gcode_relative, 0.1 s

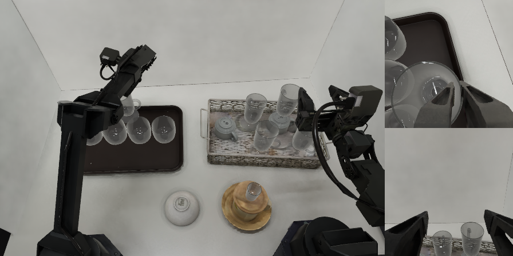R 295 -284 390, 100 5 -3, 4 -100 -3, 67. L 561 236 165, 20 53 -82, 95 -30 3, 5. Camera -105 34 832, 58 -4 -81, -7 -100 0

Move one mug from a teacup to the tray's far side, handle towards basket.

T2 G91 G1 X-0.1 Y0.0 Z-1.2 A0.0 B0.0 C0.0 S0.0
